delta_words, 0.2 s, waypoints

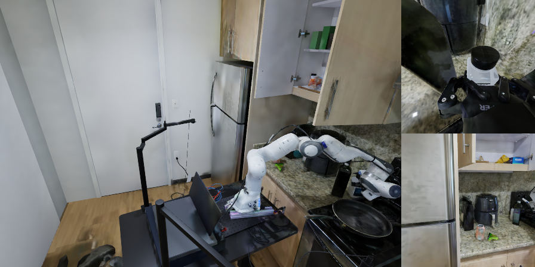R 1111 908 1166, 18 51 84, 98 0 -20, 73. Camera 1013, 0 41 91, 100 0 0

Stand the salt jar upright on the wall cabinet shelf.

R right 1 up 55 near 2 tipaway 1 ccw 3 close 40
